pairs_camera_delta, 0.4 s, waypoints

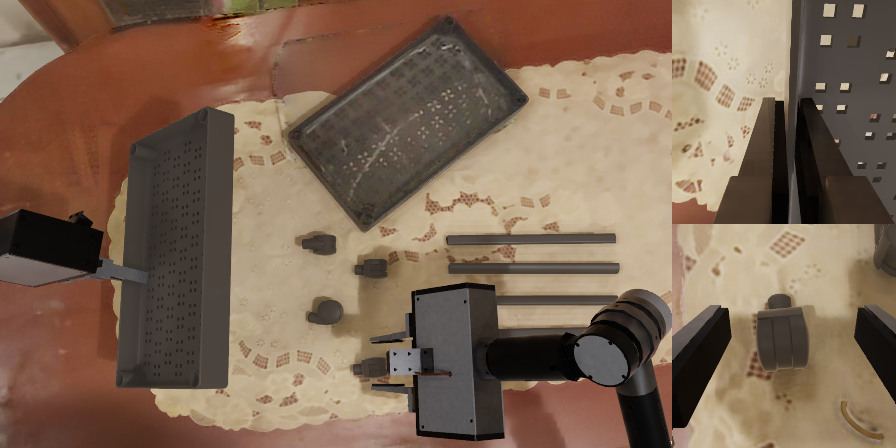R 54 165 799, -59 18 78, -1 -98 22, 47. L -232 61 774, 71 26 66, 70 -16 -69, 3. Camera 872, 1 -21 -98

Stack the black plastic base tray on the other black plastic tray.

R: position x=+0 y=-5 z=-23 rotation rx=+0.4 ry=-0.4 rz=+0.2 grip=-2 | L: position x=+1 y=-1 z=+3 rotation rx=+0.1 ry=-14.4 rz=+3.3 grip=-3
